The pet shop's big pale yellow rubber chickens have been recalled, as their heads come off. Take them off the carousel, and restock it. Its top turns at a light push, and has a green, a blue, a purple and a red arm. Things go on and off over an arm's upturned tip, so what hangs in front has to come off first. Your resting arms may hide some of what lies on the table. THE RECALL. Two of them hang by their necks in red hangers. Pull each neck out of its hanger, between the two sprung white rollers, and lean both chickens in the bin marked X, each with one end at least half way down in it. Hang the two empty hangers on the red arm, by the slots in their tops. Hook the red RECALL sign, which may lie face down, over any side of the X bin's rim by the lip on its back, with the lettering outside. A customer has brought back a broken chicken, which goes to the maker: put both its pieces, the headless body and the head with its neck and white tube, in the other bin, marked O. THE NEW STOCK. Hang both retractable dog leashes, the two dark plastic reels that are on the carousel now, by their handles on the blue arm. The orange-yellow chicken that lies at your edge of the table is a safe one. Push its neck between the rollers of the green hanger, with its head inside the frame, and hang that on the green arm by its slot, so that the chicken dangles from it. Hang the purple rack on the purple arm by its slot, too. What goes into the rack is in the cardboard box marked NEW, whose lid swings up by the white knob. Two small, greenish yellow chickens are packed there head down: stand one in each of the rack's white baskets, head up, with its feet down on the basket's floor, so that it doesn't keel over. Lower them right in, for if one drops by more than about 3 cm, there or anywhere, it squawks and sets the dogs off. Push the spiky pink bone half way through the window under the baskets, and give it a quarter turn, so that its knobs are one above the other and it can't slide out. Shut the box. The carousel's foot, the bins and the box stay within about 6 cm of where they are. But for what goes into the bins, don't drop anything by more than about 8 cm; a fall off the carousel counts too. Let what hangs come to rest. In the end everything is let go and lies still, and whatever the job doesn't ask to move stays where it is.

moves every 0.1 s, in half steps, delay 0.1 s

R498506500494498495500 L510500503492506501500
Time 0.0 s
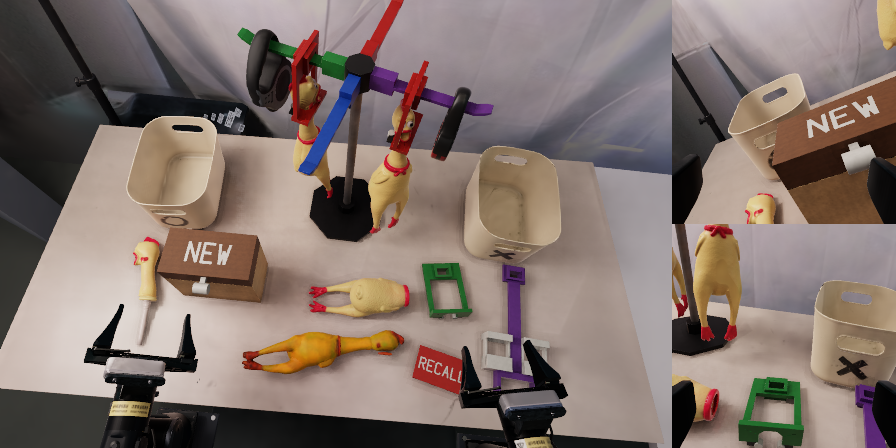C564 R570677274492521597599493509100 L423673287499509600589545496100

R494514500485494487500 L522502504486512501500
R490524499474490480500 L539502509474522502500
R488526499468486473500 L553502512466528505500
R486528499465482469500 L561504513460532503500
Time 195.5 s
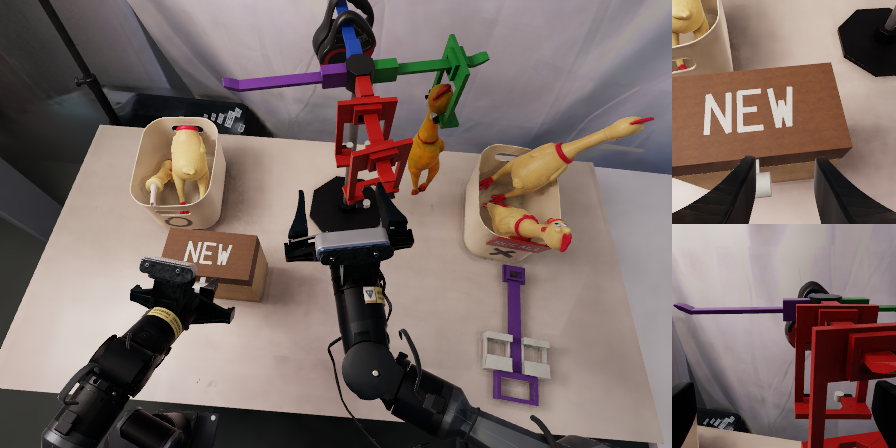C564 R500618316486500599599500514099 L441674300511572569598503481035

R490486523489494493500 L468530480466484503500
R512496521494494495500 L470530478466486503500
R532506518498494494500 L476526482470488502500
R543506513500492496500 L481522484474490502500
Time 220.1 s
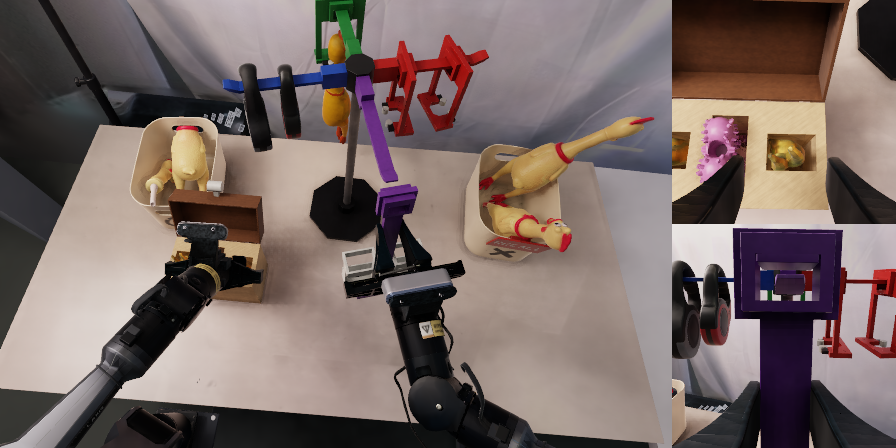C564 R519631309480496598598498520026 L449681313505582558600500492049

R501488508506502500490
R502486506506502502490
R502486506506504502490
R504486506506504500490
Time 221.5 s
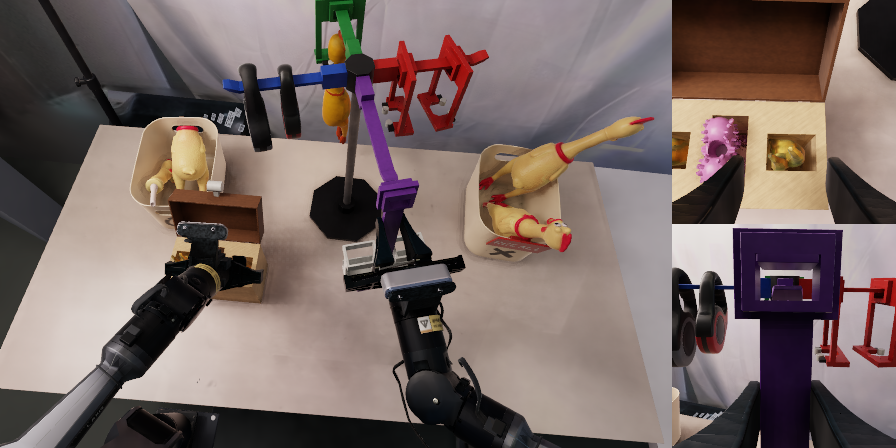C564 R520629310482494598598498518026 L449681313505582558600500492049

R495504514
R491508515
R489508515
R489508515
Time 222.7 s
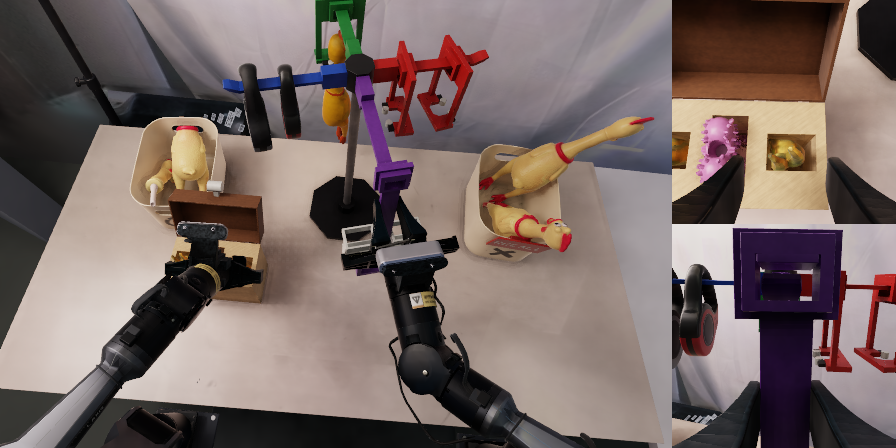C564 R519631319482494598598497518026 L449681313505582558600500492049

R491506515
R491506515506498502490
R493506515506498502490
R497504516508500503490
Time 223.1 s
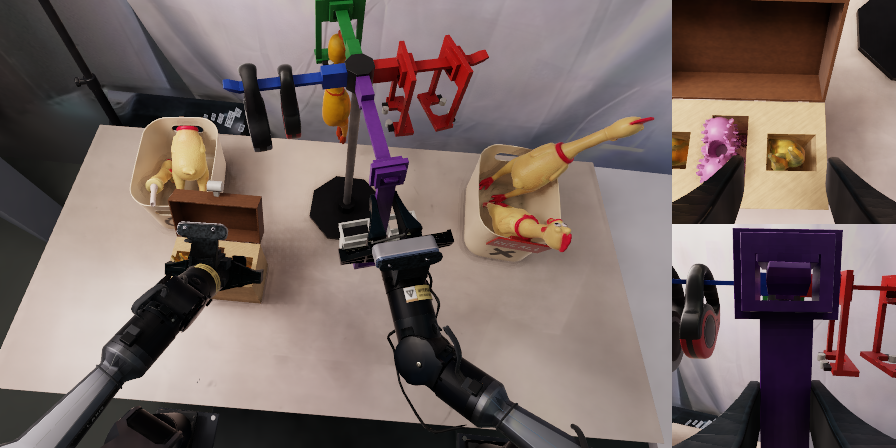C564 R517632322481491598598496519026 L449681313505582558600500492049

R499500516508500503490
R501500516510502503490
R501498516510502505490
R501496514510500505490
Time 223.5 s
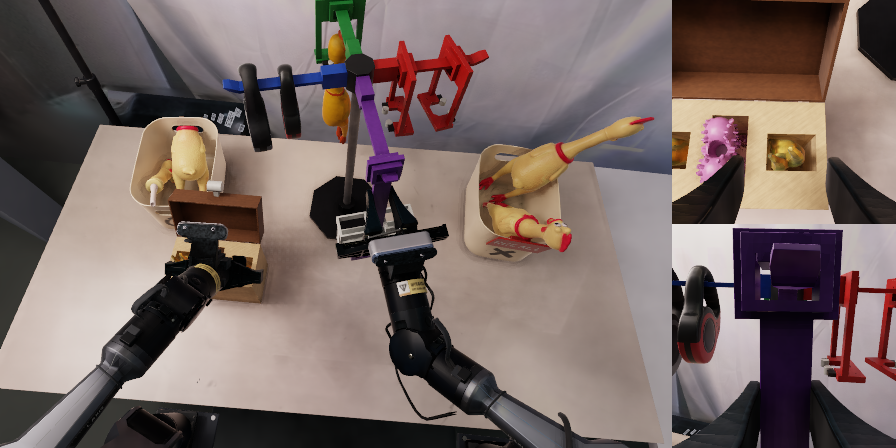C564 R517633325481487597598496519026 L449681313505582558600500492049

R503498512508500503490
R503500512506500504490
R503502510506502504490
R502502506
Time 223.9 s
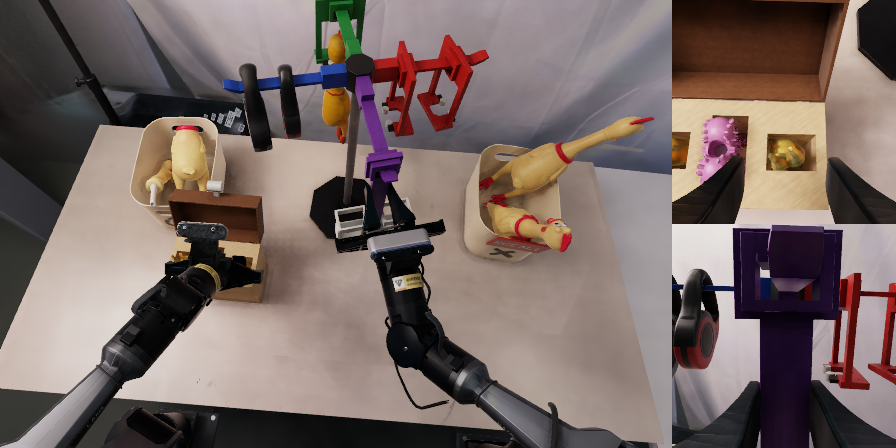C564 R516634327480483597598496519026 L449681313505582558600500492049

R504500502
hold
hold
hold
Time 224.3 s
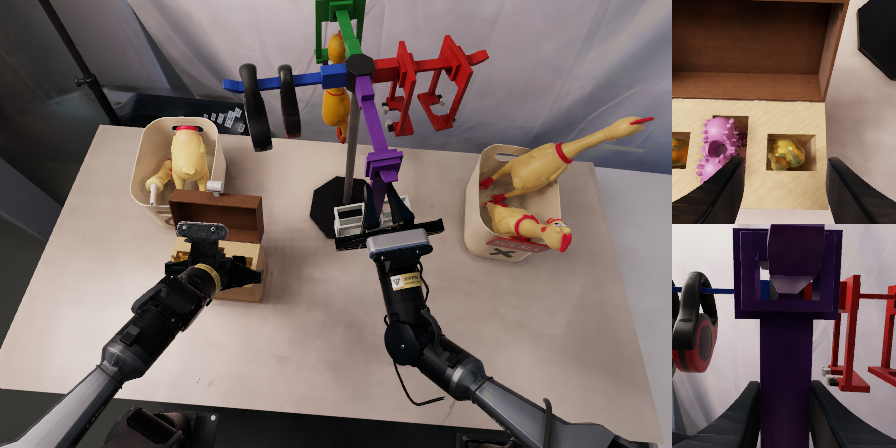C564 R516634327481481596598496519026 L449681313505582558600500492049

hold
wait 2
L501522510
L503538518
L504544520
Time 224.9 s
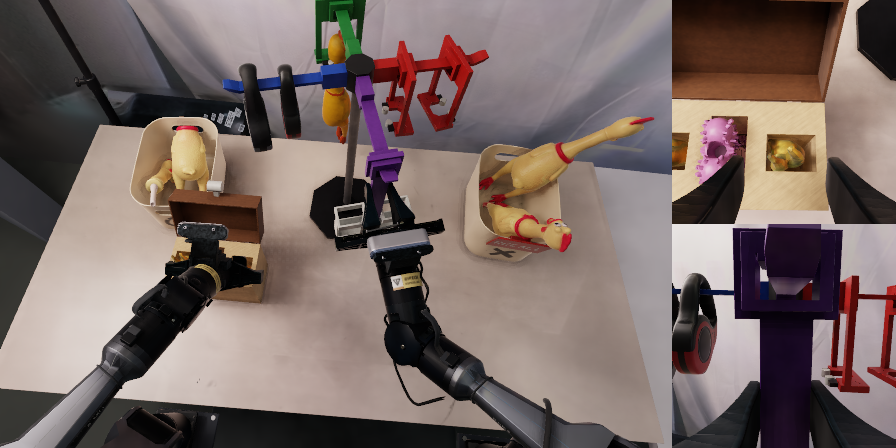C564 R516633327481481596598497519026 L450683314505581558600501490049

L501544518
L499538514
L497534512
L497524508
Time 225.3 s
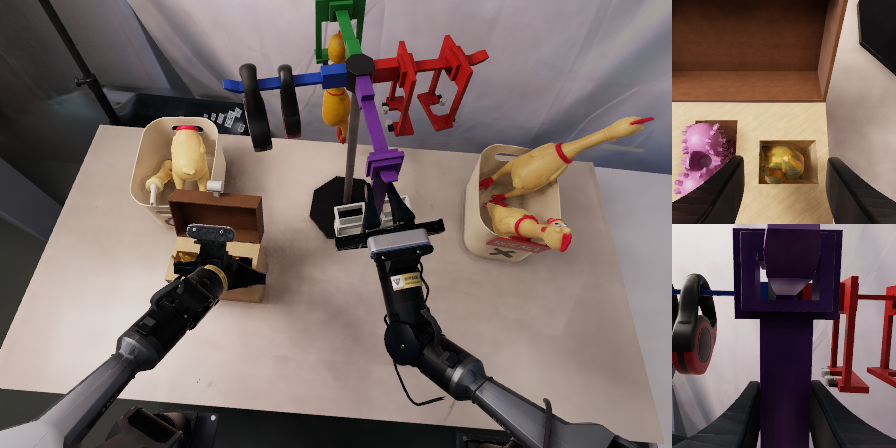C564 R516633327481481596598497518026 L451689316505581558599501489049

L497522508
L496522506
L496524506
L496524504
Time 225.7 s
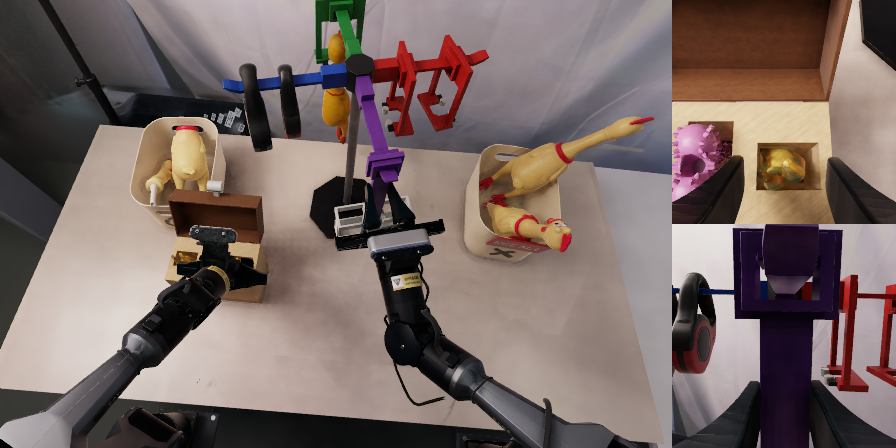C564 R516634327481481596598497518026 L451692316505581558599501489049

L496524506
L496520504
L496514504
L496510502
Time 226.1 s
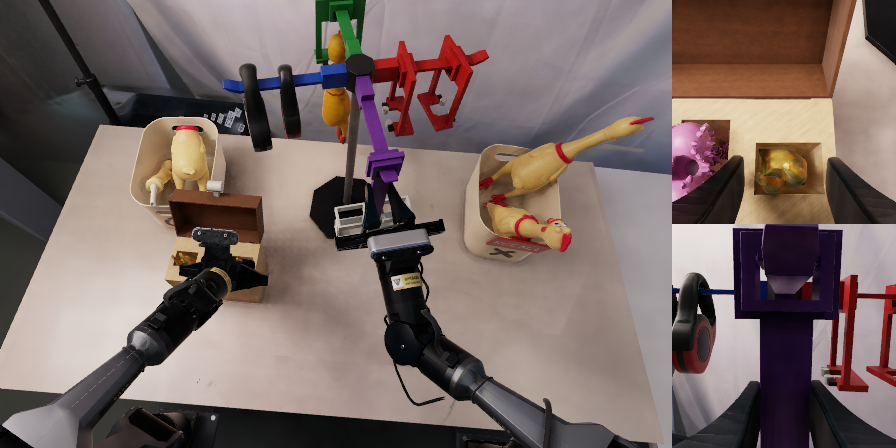C564 R517634327481481596598497518026 L451694317505581558599501489049

L496508502
L496508502
L496506502
L496506502
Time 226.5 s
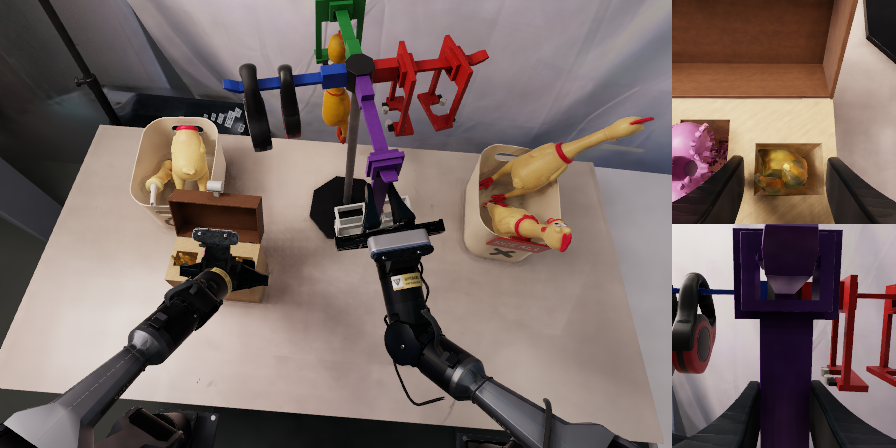C564 R517634327481481596598497518026 L451694317505581558599501490049

L496502502
L498502500
hold
hold
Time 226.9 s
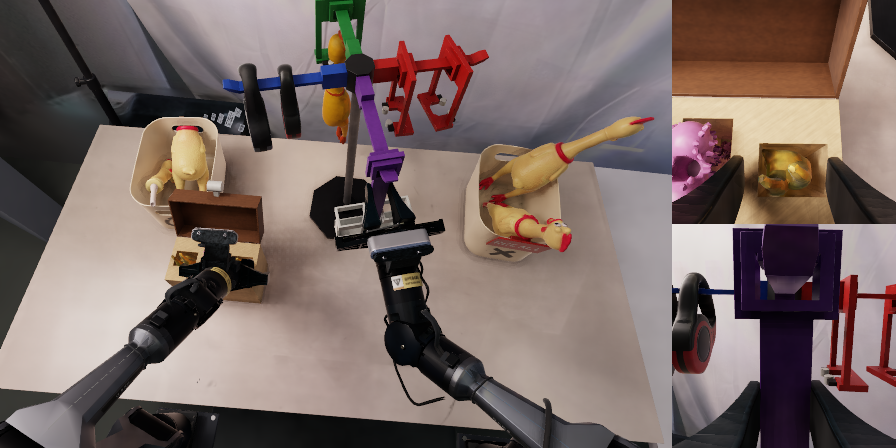C564 R517634327481481596598497518026 L450695317505581558600501491049

hold
R500500500500500500526 L500500500498500500460
R500500500500500500526 L500500500498500500460
R500500500500500500521 L500500500500502500464
R496506502 L502498500500502502480
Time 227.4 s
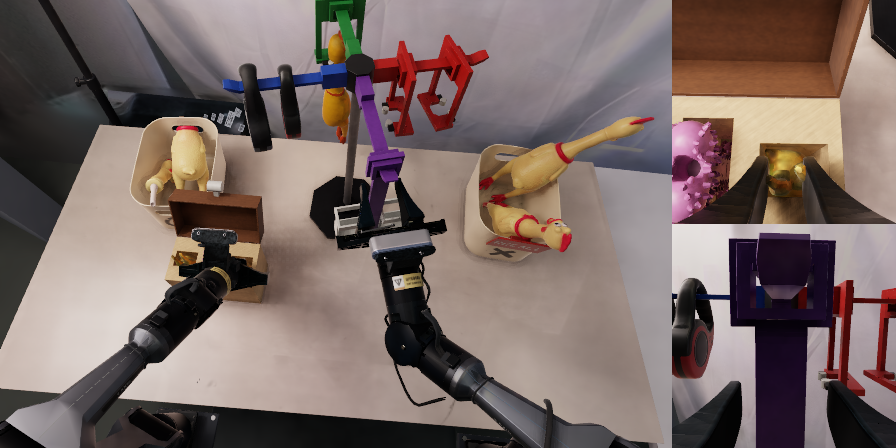C564 R517632327483480596598497517050 L450695317505582558600501491020

R494508502 L500498500500500502481
R494508502 L500498500500500500481
R494508502
R500514474
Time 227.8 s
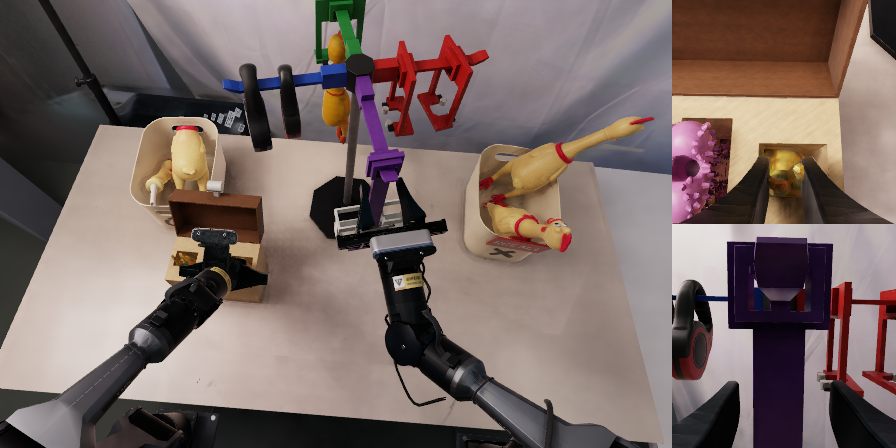C564 R517632327482480596598497517050 L450695317505582558600500491019

R504520448
R512526425493496509500
R515524414490494521500
R516522430484492531500
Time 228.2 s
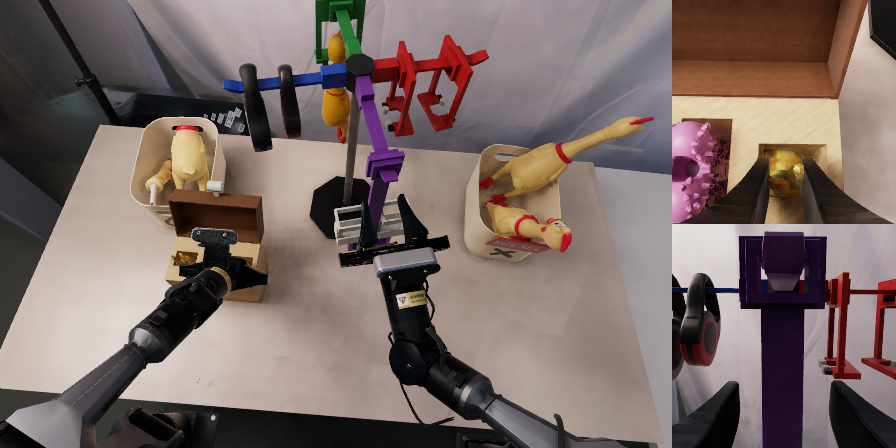C564 R518635317481482597598501520050 L450695317505581558600501491019

R514520451483492539500
R511520463479490544500
R509520465480488546500
R507520465480488546500
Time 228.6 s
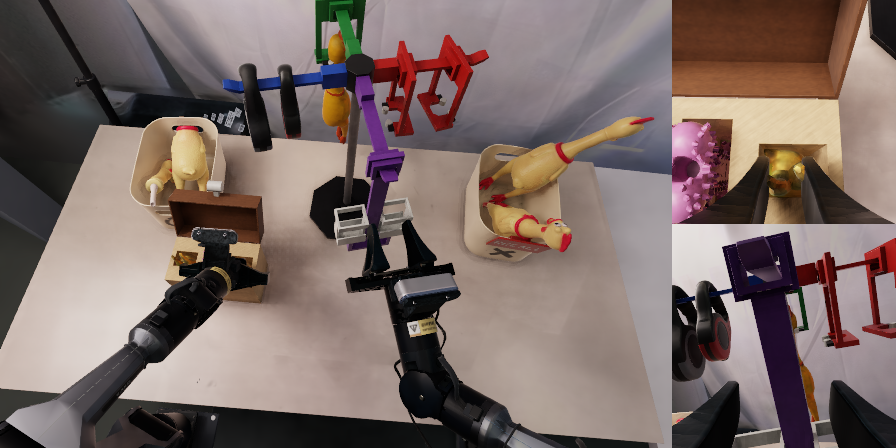C564 R521637310480487597594526523050 L450695317505582558600501491019

R503524466478486546500
R501526466477486544500
R501528466477486544500
R501528466477486544500
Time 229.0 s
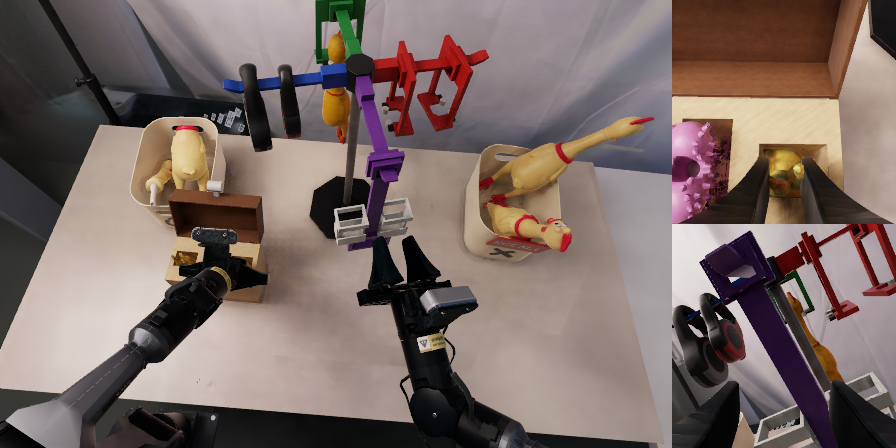C564 R522639305477491597582552524050 L450695317505582558600501491019

R501526466475486544500
R503526466475484544500
R503526466477484542500
R501528464477484542500
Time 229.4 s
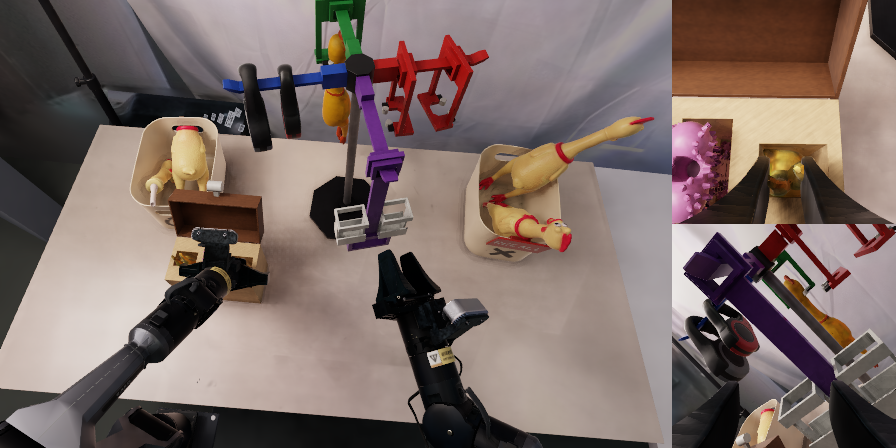C564 R523641300472496596564574522050 L450695317505582558600501491019

R501526464477486542500
R501526464477486544500
R501526466477486544500
R501526466477486544500
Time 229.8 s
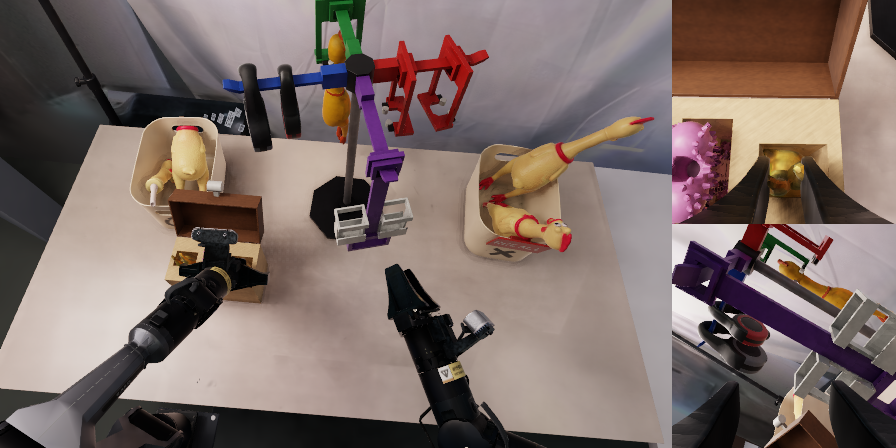C564 R523644294467498594541589517050 L450695317505582558600501491019

R501526468477486540500
R500522476484488527500
R498520478486490523500
R498518478488490521500
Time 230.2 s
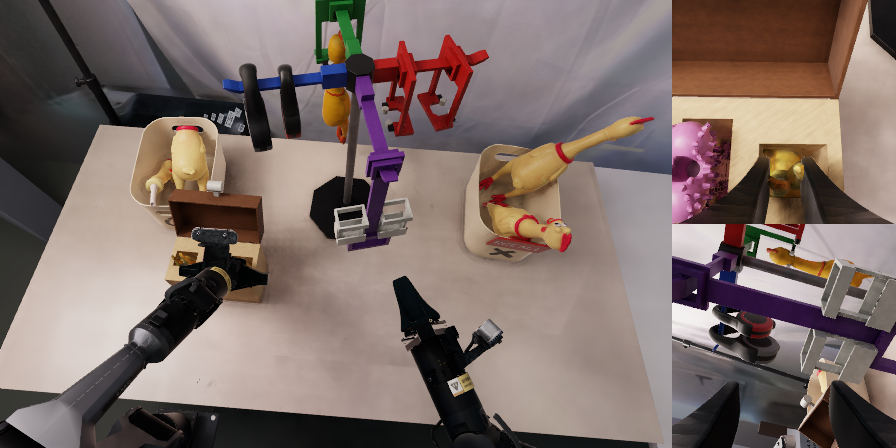C564 R524646290462499592522597510050 L450695317505582558600501491019

R498516478488490521500
R499516482489492517500
R499518482489492517500
R499518482489492519500
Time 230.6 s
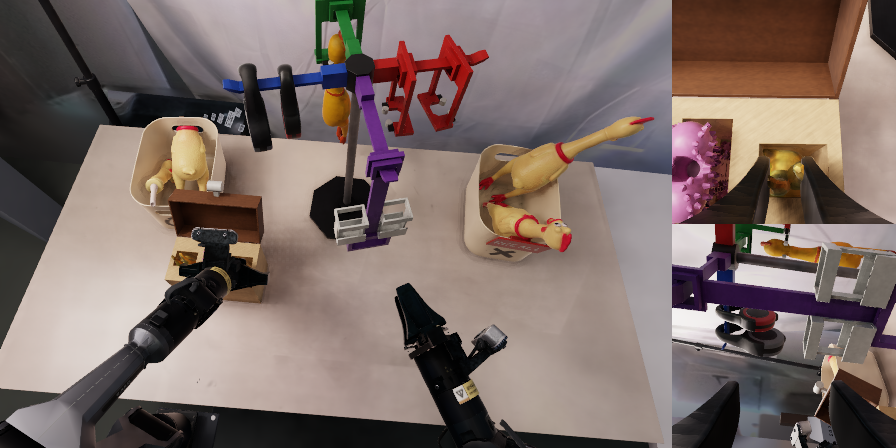C564 R524647288458499591510599505050 L450695317505582558600501491019

R501516484491494515500
R501512490495496508500
R502508494
R502508498
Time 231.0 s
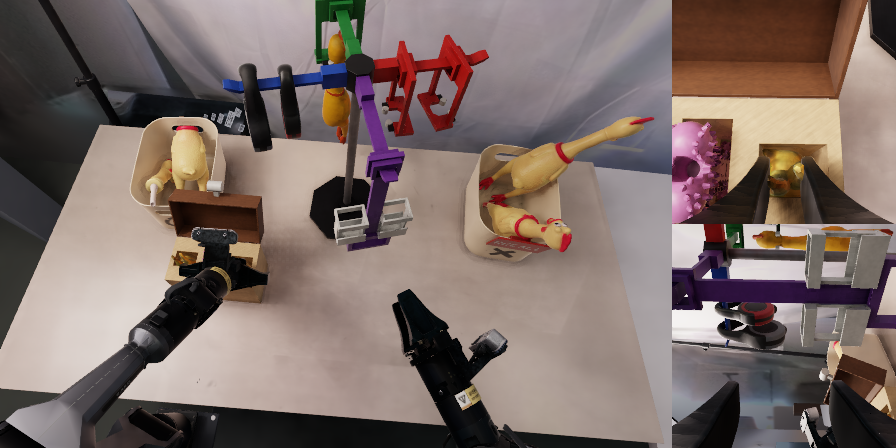C564 R524648286456500590502600501050 L450695317505582558600501491019

R500508498
R500508498
R500506498
R500504498
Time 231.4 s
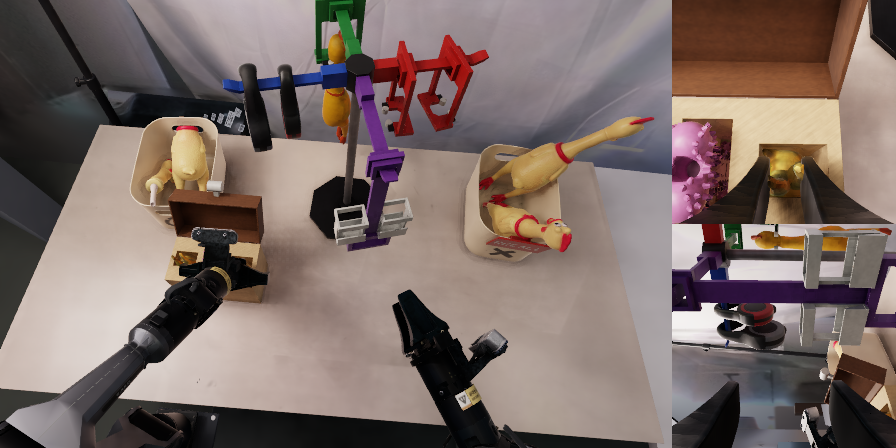C564 R524648286456500590502600501050 L450695317505582558600501491019

hold
hold
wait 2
L500476500
L500452500
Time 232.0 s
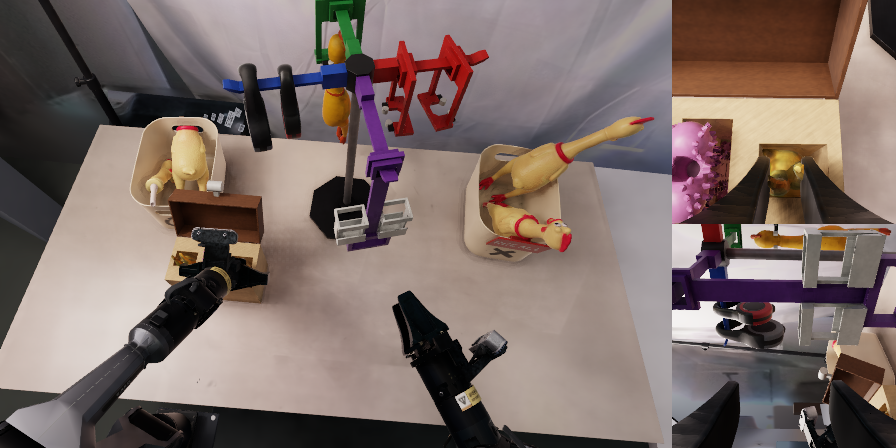C564 R524648286456500590502600501050 L450694317505582558600501491019

L500432500
L500422500
L500412500
L500406498
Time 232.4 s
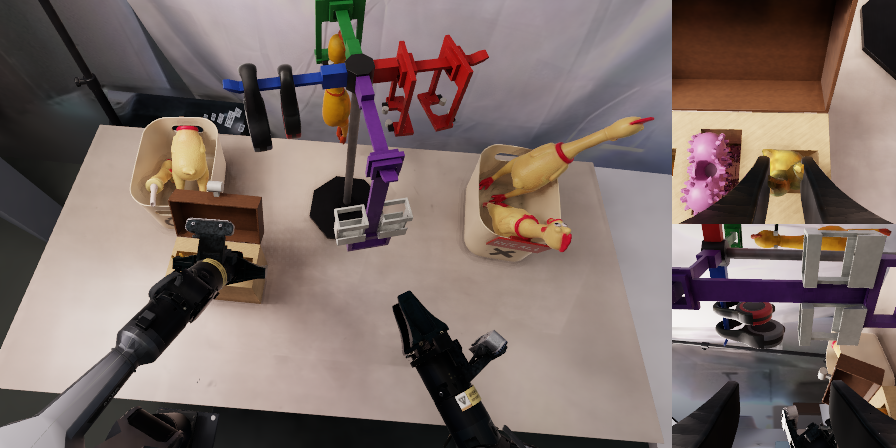C564 R524648286456500590503600501050 L450683317504582557600501491019

L500396498
L500392498
L498398498
L498404498
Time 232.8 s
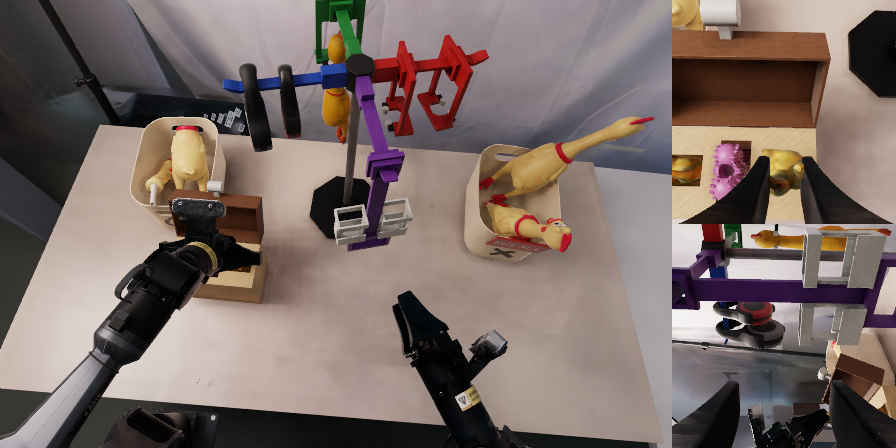C564 R524648286456500590503600501050 L450665317505582557600501491019

L505422490503500490490
L512438481505498482490
L522462472509496467490
L529476466513496459490
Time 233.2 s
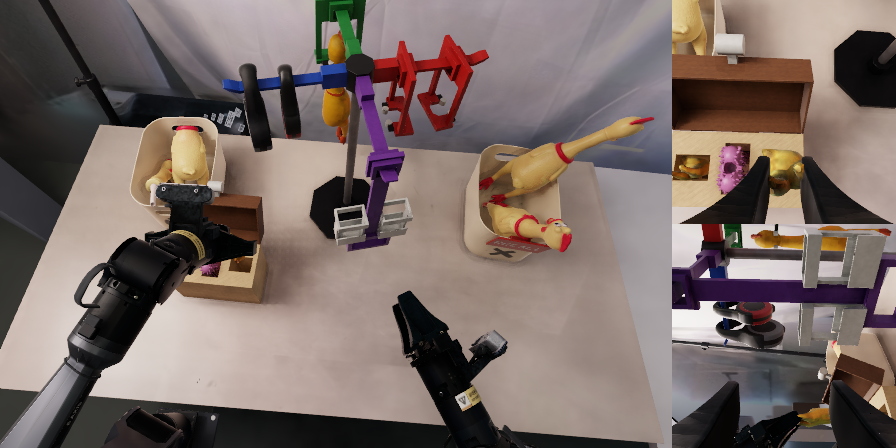C564 R524648286456500590503600501050 L452655314510580559599494491019

L533484465516494453490
L537488467516494449490
L537488467518494446490
L539486467518494446490
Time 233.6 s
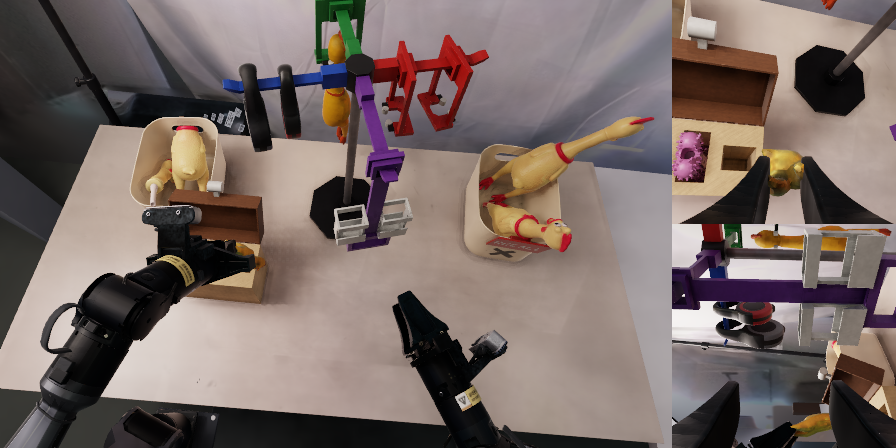C564 R524648286456500590503600501050 L457654306530569565594467492019

L540486469518492444490
L542484471516494445490
L546484472514494445490
L548482476514496445490
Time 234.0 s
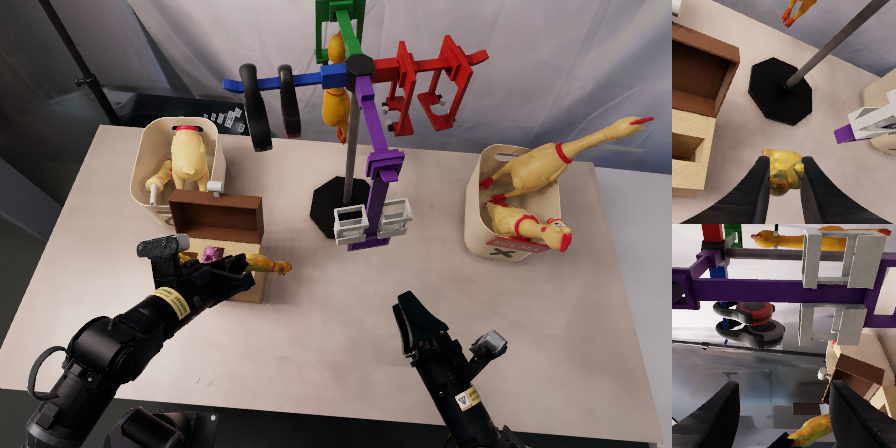C564 R524648286456500590503600501050 L463653301543556570584446492019

L551480480511496443490
L551480484509496443490
L555480488505498443490
L557480489505500443490
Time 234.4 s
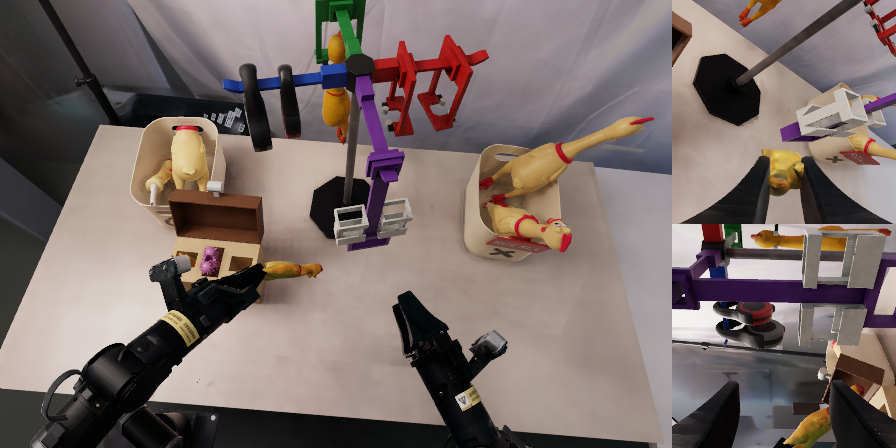C564 R524648286456500590503600501050 L471652297556540573564424492018

L562480493503504444490
L564480493499504444490
L562480497498506448490
L558484499494504452490
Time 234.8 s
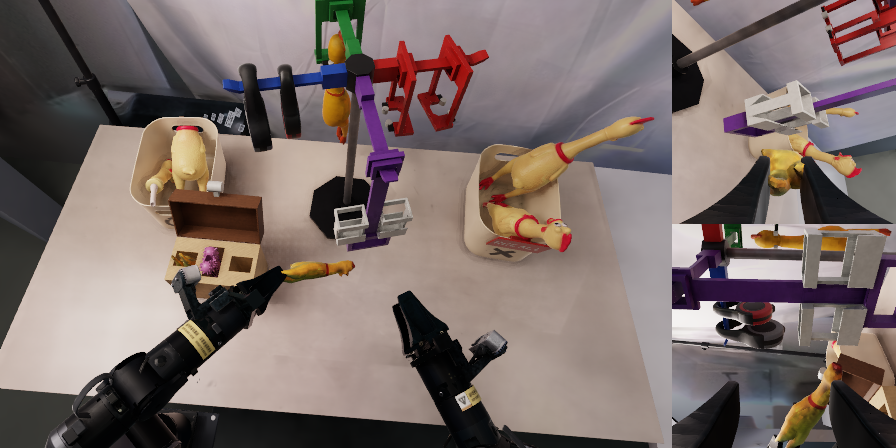C564 R524648286456500590503600501050 L481650296567521571539409490018

L554488500492504456490
L548490500493506460490
L534490501496504470490
L530492500496506474490
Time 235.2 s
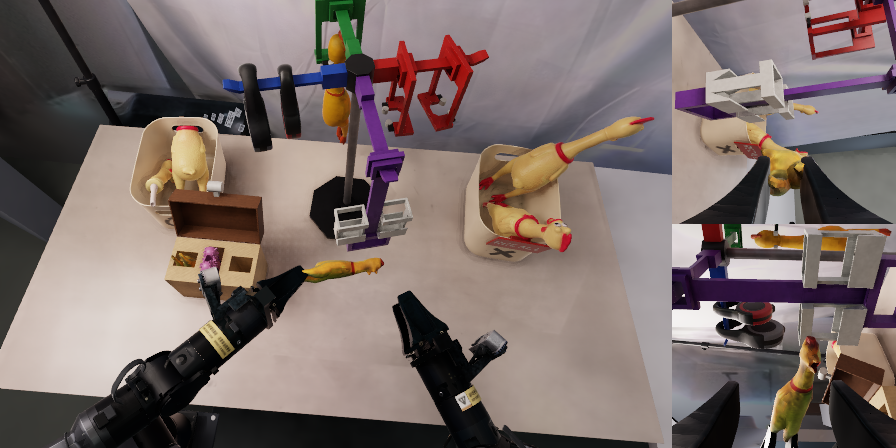C564 R524648286456500590503600501050 L489649296572511568519402496018

L530494500498506480490
L528494498496506480490
L526494498499504482490
L522494498499504484490
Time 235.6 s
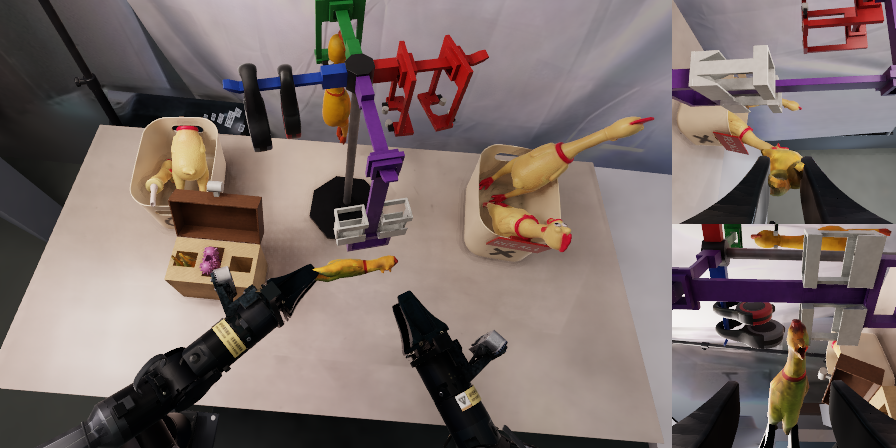C564 R524648286456500590503600501050 L492648296574506566510400499018

L522496498499504484490
L520496498497504482490
L518496499497504486490
L512496499499502492490
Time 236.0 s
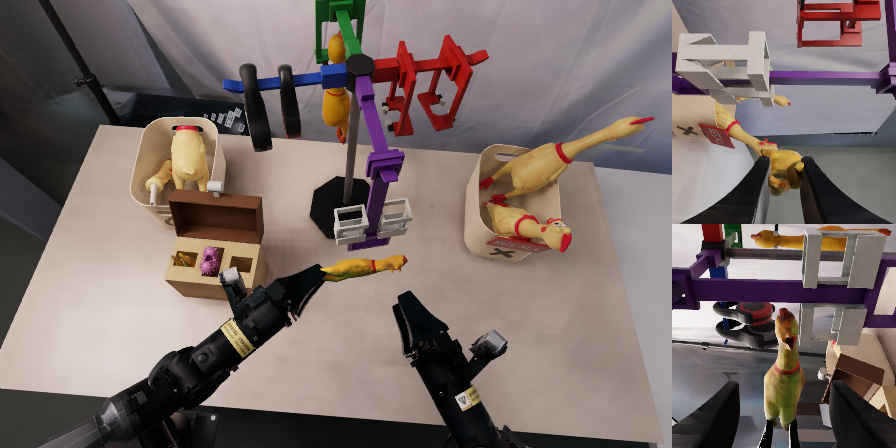C564 R524648286456500590503600501050 L495648296576503566502400501018

L508496497
L506496498
L504496500
L504494500
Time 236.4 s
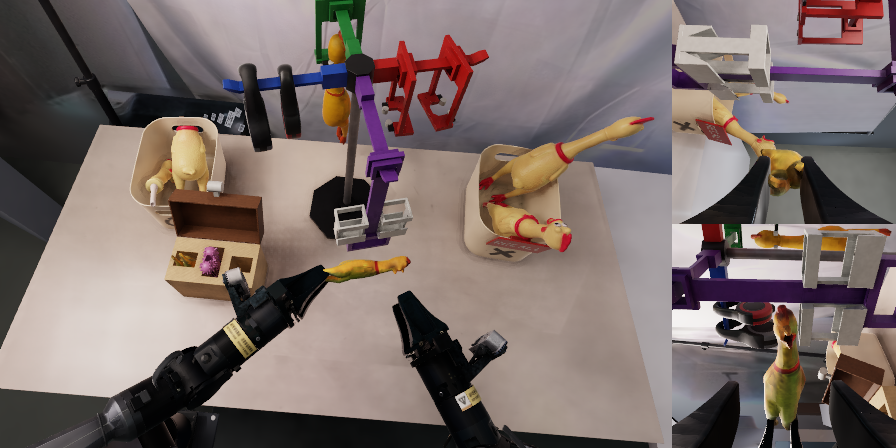C564 R524648286456500590503600501050 L496648295576503565502400502018

L504494500
L502496500
hold
hold
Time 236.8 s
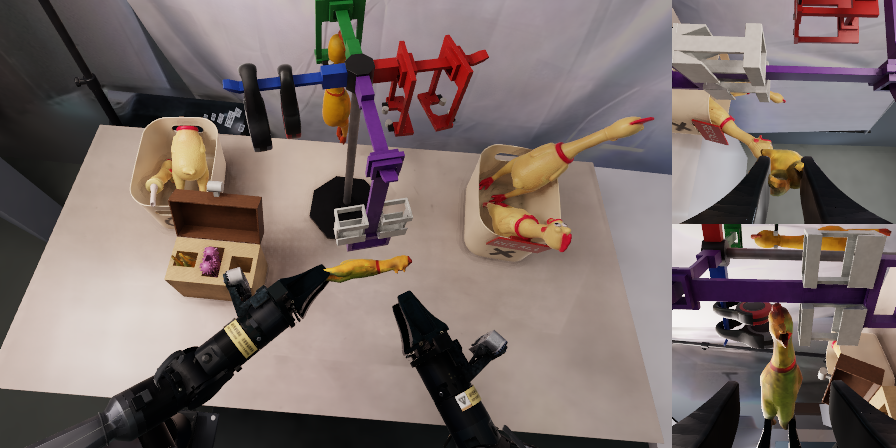C564 R524648286456500590503600501050 L496648295576501565501400500018

hold
hold
hold
R492498525498498498490
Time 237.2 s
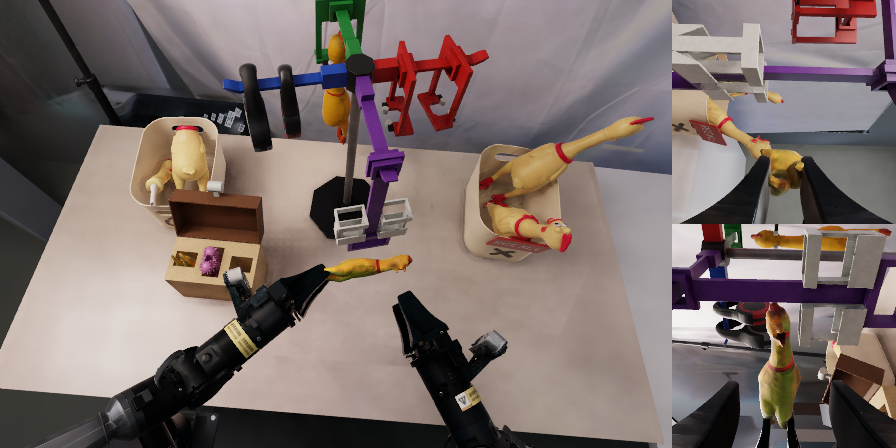C564 R524648286456500590503600501050 L496648296576501565501400500018

R486496545500496498490
R483492541500494500495
R473494538500492500500
R475494536500492500500
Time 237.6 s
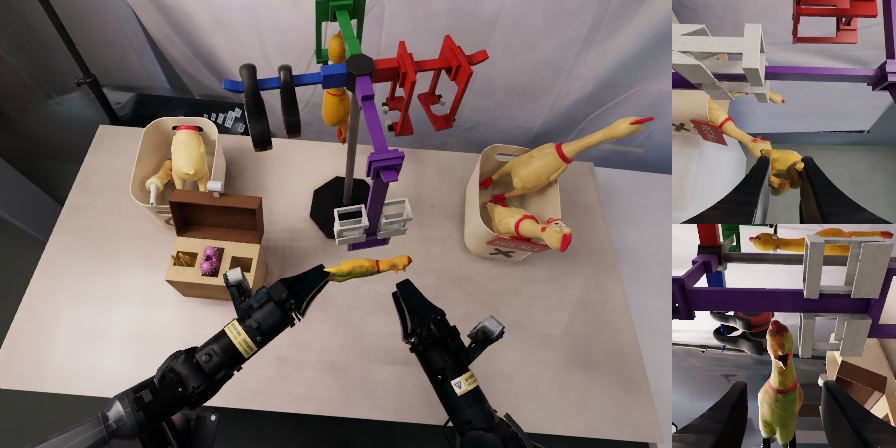C564 R523648292455501589503600501041 L496648296576501565501400500018

R477494536
R482494526
R484494521
R486492521
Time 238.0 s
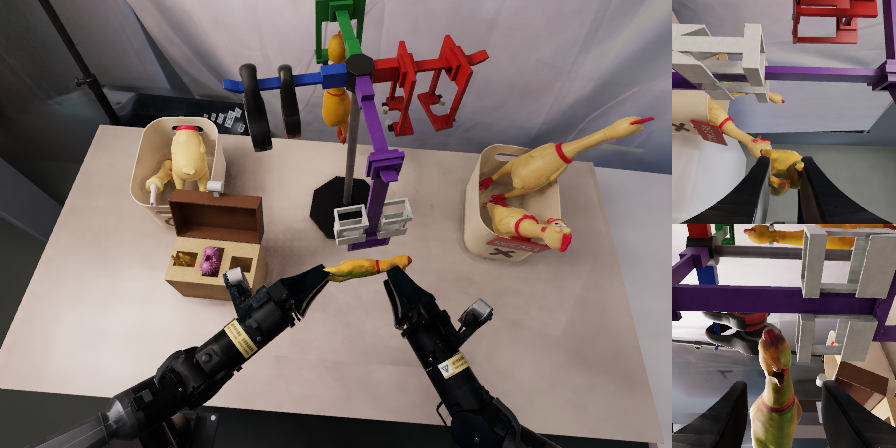C564 R521649296454502589504600500041 L496648296576501565501400500018

R486494521
R486494519
R488494519
R488494519
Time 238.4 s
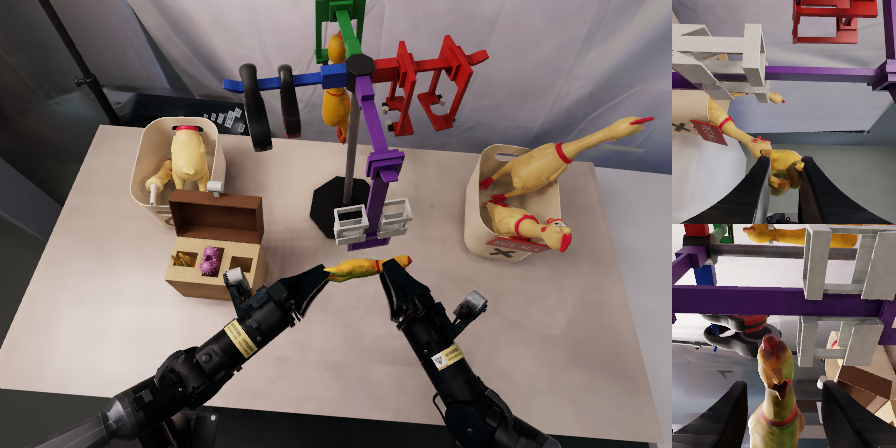C564 R519649299453502588504600500041 L496648296576501565501400500018

R489494517
R493494511
R495494506
R496496504
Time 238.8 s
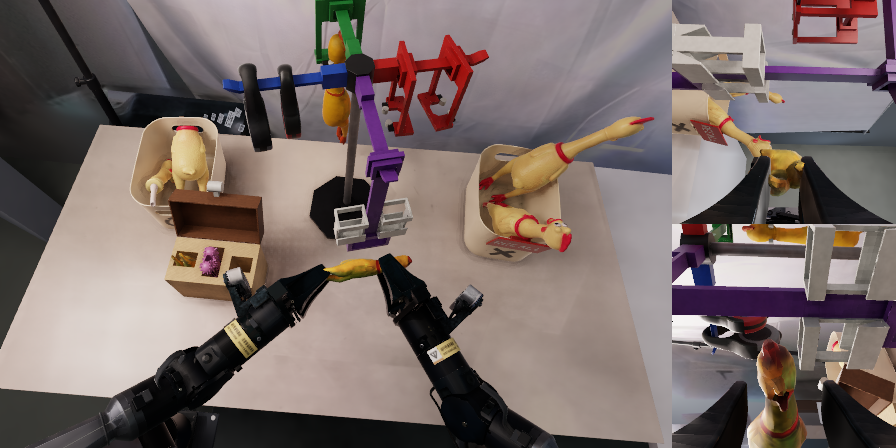C564 R518649300453502588504600500041 L496648296576501565501400500018

R496494506
R496496506
R496496504
hold
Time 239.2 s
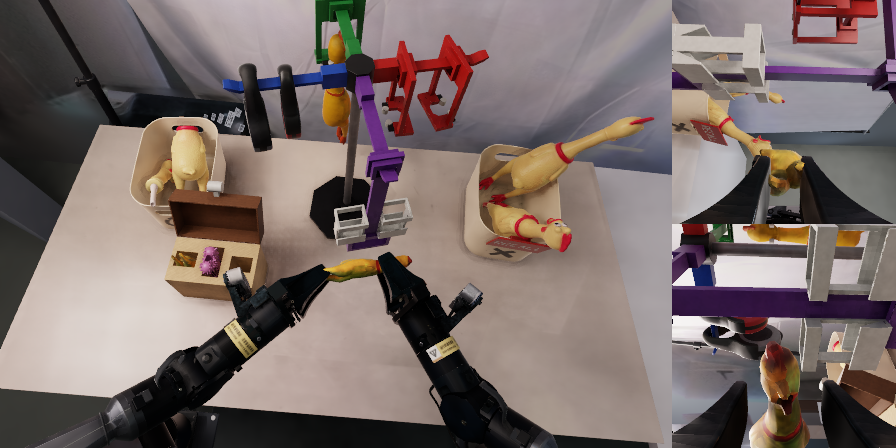C564 R518648301453501588504600500041 L496648296576501565501400500018

hold
hold
hold
R500500500500500500460
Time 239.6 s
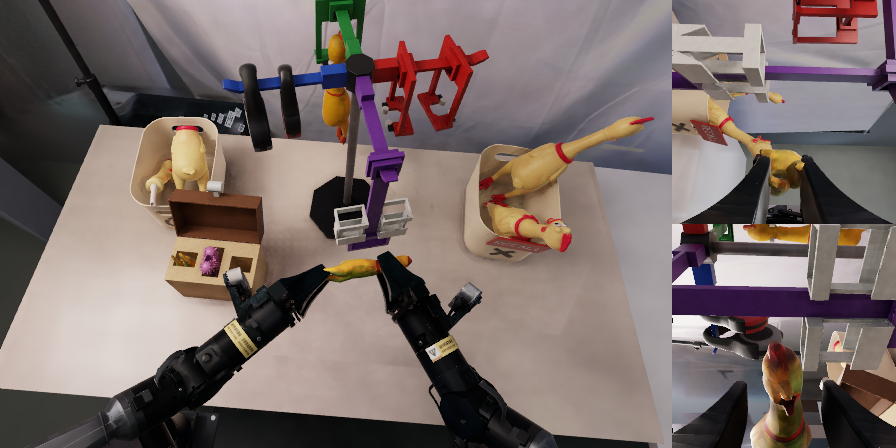C564 R518648301453502588504600500041 L496648296576501565501400500018

R500500500500500500460
R502500500500500500474
R502500500500500500491
R500500500500500500491
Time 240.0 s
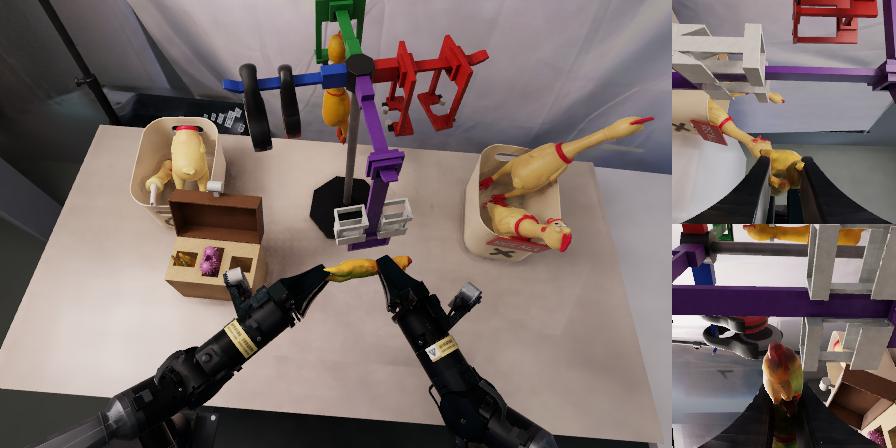C564 R518648301453502588504600500010 L496648296576501565501400500018

R502500500500500500491
hold
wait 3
L500500500500500500529
L500500500500500500529
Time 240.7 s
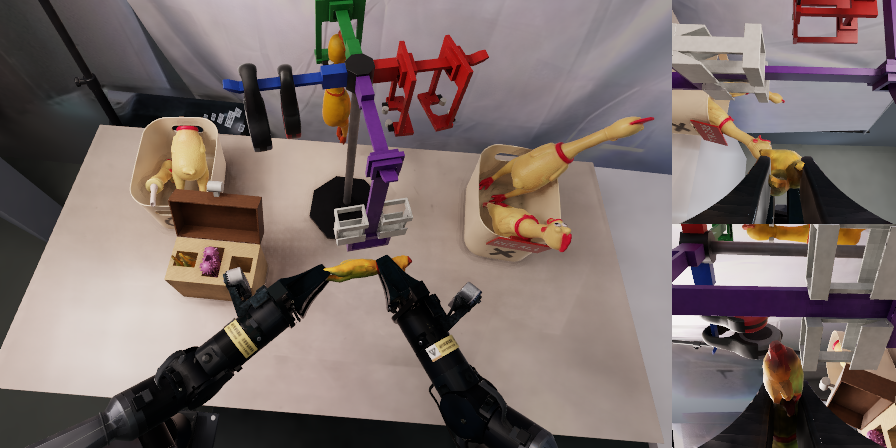C564 R518649301453502588504600500010 L496648296576501565501400500023

L500500500500500500522
hold
hold
hold
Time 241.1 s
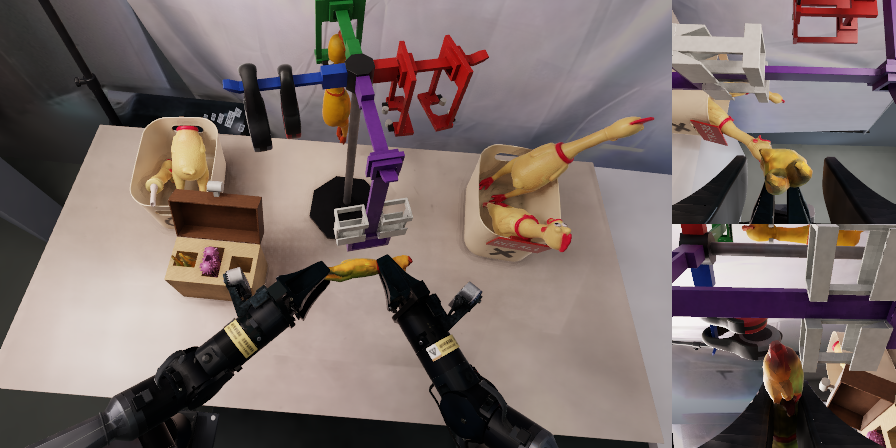C564 R518649301453502588504600500010 L496648296576501565501400500045

hold
L479500490
L456500481
R498494498502496494491 L434506483505496510500
R498490496503492490491 L423514488510490519500
R498484496506488479491 L428522502515486531500
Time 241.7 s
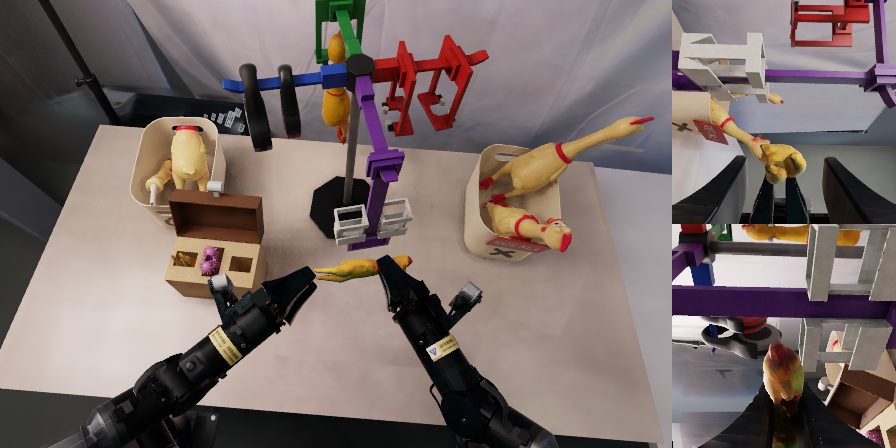C564 R518649301451503587507600500010 L486648293574502567505400498045

R498476496510484473491 L437526511517484537500
R496470494511482467491 L443528517519484541500
R496468494511482463491 L445528518518482543500
R496470494511484461491 L445528520516482545500
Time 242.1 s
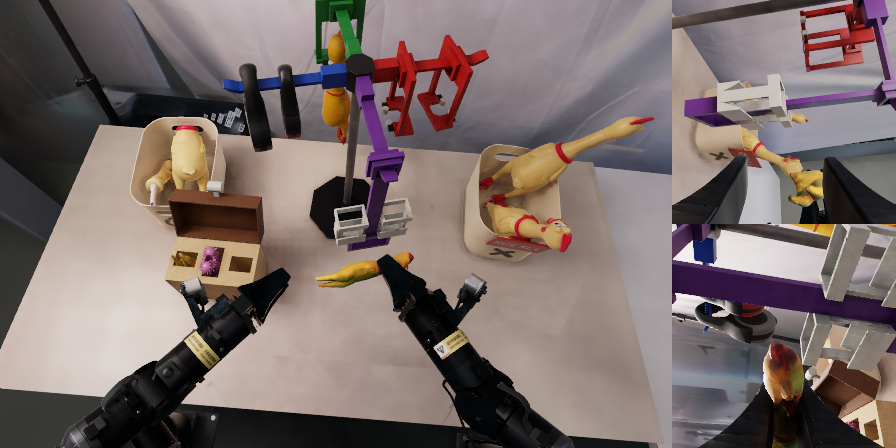C564 R518645300444508583523597506010 L478652295568509573523403490045

R498472494511486459491 L445530520514482545500
R500472496511490459491 L444528523512484545500
R500472496513492459491 L443526521512484545500
R498472500513494457491 L443526521508486546500
